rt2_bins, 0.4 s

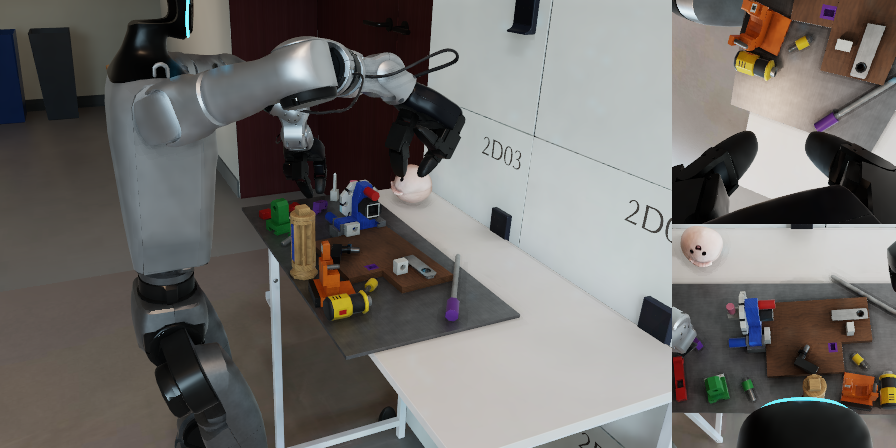R 331 -163 221, -23 -7 -97, 93 26 -24, 34, tips -16 63 128, -16 106 125, -50 44 59. L 326 248 47, 6 -32 -95, 63 74 -21, 53, tips 13 52 125, 14 114 132, 46 41 54. Camera -90 -920 514, 34 85 -40, 93 -37 1

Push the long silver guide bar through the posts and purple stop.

0 128 128 128 128 128 128 147 128 128 128 128 128 128 128 128 128 128 128 128 128 128 125 98 128 128 128 128 128 128 128 128 128
